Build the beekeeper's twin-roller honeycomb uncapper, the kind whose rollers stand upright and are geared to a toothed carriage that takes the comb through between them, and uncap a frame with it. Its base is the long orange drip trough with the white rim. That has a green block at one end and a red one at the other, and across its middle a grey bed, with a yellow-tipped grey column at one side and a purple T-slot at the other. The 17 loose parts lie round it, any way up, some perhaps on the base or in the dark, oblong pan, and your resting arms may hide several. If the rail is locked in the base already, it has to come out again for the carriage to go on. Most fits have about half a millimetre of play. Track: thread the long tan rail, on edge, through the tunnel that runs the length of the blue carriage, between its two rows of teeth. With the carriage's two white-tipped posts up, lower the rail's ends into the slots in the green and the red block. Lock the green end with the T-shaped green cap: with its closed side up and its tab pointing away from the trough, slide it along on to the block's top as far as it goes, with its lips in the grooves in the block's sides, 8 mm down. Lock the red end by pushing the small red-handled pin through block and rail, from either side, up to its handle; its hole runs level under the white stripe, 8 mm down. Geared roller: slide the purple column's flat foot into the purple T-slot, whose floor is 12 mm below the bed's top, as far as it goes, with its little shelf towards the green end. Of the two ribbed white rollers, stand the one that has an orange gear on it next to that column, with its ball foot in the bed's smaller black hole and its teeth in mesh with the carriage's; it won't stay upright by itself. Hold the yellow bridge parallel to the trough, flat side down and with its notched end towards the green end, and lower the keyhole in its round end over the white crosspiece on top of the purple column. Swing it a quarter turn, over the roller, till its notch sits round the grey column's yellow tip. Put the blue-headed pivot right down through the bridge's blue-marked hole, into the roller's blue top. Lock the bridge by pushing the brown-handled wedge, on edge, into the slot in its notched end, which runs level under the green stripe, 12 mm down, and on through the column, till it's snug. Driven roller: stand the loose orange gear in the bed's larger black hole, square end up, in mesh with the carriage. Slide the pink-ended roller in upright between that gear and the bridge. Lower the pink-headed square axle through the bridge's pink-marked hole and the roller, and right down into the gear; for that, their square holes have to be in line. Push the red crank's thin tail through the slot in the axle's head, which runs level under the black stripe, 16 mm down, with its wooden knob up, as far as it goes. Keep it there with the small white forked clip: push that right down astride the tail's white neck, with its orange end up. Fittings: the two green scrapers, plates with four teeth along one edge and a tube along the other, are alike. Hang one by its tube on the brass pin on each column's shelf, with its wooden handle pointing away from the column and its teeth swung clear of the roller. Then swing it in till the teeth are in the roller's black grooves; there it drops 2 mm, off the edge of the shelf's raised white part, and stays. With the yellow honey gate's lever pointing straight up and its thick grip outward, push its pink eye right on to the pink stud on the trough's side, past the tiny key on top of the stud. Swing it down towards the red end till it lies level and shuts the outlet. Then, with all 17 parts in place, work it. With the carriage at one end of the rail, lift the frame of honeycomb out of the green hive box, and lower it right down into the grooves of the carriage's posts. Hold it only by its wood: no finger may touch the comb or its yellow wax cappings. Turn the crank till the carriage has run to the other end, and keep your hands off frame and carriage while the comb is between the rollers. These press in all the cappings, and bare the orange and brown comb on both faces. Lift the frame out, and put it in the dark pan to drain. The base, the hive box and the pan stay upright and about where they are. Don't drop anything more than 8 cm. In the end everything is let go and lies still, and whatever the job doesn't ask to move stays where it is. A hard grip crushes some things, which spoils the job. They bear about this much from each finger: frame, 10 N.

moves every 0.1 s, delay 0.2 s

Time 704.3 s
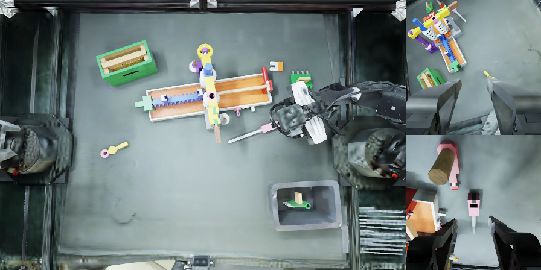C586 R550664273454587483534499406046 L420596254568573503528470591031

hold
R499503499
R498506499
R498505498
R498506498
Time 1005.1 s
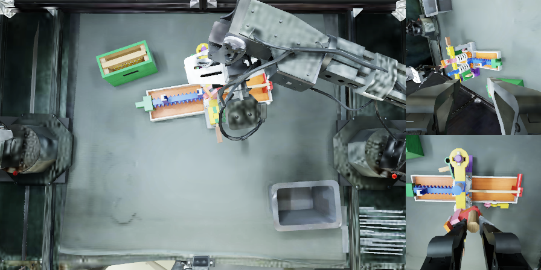C586 R507621291499600501599500517016 L419593257573568501568427494035

L508507496499501504500
L508507496500501504500
L508508497499500505500
L508508496499501505500
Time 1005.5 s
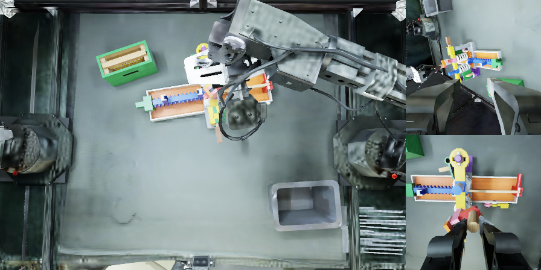C586 R507621291500600501599500517016 L419593257573568502568427495035

L507507497499500504500
L508507498500500504500
L508507497500500504500
L508508496499501505500
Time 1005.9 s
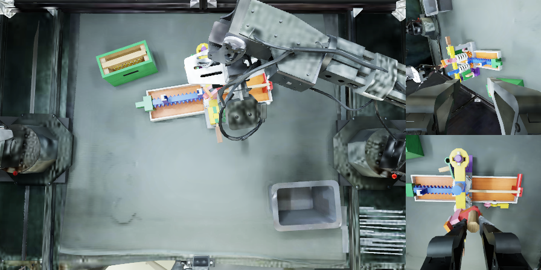C586 R507621291500600501599500517016 L419593257573568502568427495035

L508508495499501505500
L507508498499500505500
L508508498500500505500
L508507498500500504500
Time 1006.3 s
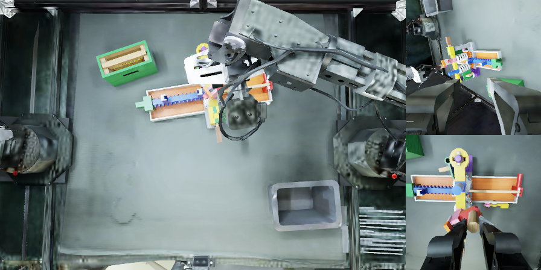C586 R507621291499600501599500517016 L419593257573568501568427494035

L508507497499501504500
L508508496499501505500
L508507498499499504500
L508507497499500504500
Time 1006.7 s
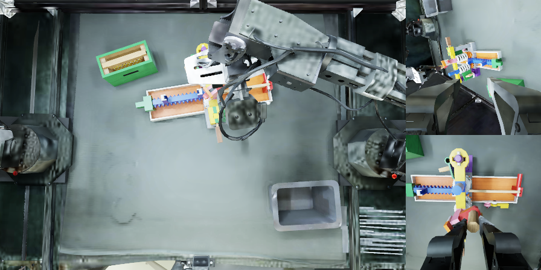C586 R507621291499600501599500517016 L419593257573568501568427494035

L508508496499501505500
L508507496499501504500
L508507497499500504500
L508507497499500504500
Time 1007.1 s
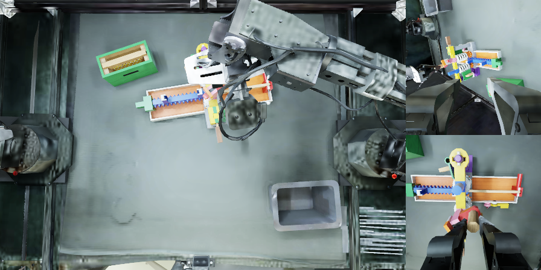C586 R507621291499600501599500517016 L419593257573568501568427494035

L508508498499500505500
L508508497499500505500
L508507498499500504500
L508507497499500504500
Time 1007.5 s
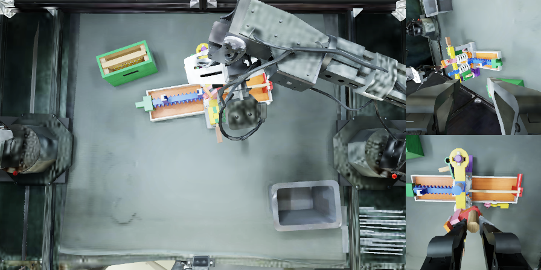C586 R507621291499600501599500517016 L419593257573568501568427494035

L508507497499500504500
L508507497499500504500
L508508496499501505500
L508508497500501505500
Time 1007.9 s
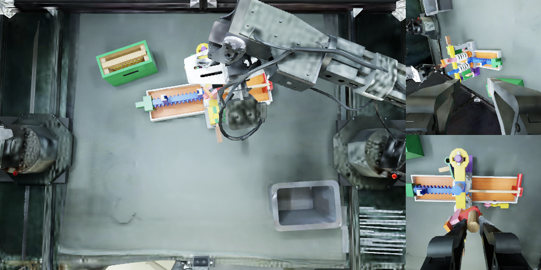C586 R507621291499600501599500517016 L419593257573568502568427495035

L508507497500501504500
L508507497500500504500
L508508497499501505500
L508508495499502505500
L507507498499499504500
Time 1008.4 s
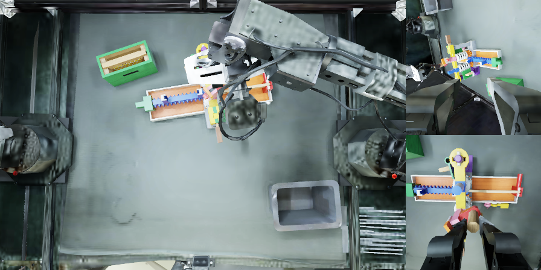C586 R507621291499600501599500517016 L419593257573568501568427493035

L508507498499499504500
L508507496499501504500
L508507496500501504500
L508507497500501504500
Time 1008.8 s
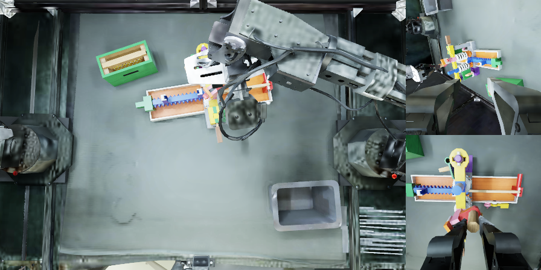C586 R507621291499600501599500517016 L419593257573568501568427494035

L508508496499501505500
L508508496499500505500
L507507498499500504500
L508507497499501504500
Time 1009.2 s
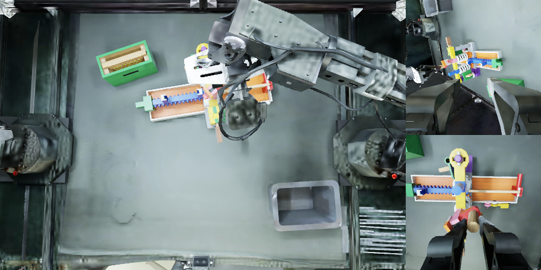C586 R507621291499600501599500517016 L419593257573568501568427494035

L508508497499500505500
L508508498499499505500
L508507496499501504500
L508507496499501504500
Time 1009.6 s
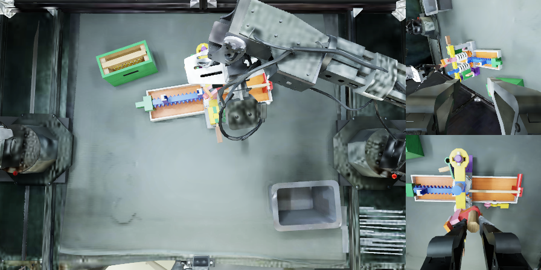C586 R507621291499600501599500517016 L419593257573568502568427495035

L508508497499500505500
L508508497499500505500
L508507497500500504500
L508507497500500504500
L508508496500501505500
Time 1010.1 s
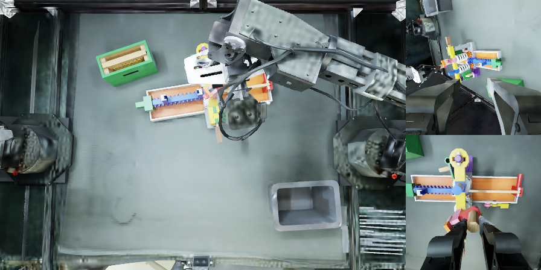C586 R507621291499600501599500517016 L419593258573568502568427495035

L507508496500501505500
L507508497499500505500
L508508497499500505500
R500501499500500500517 L508507498499500504500
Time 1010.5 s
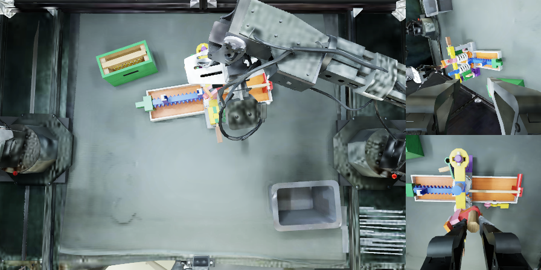C586 R507621291499600501599500517016 L419593257573568501568427494035

R500501499500500500517 L508507498499500504500
R501500499500500500511 L508507498499500504500
R502499498 L508507497499500504500
R502499497 L508507497499500504500
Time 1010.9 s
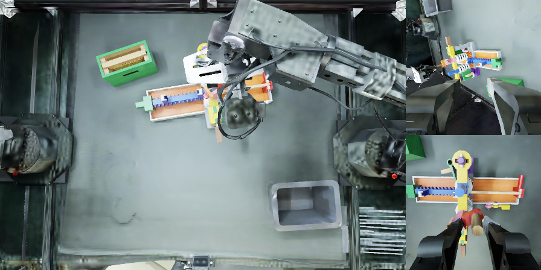C586 R506621292498600502599501517032 L419593257573568501568427494035

R503499498 L508507497499500504500
R503499498 L508507496499501504500
R503484497 L513510502495495506500
R503469497 L519513509491489508500
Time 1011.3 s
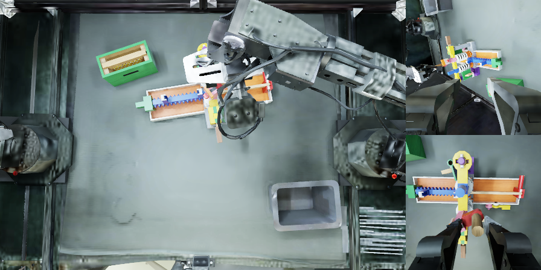C586 R506621292498600502599501517032 L419593257573568501568427495035

R502472497 L518512512491488508500
R507471491500499502500 L517511510491490507500
R512467485501498504500 L517510507490491506500
R515459481502497507500 L518510510490489506500
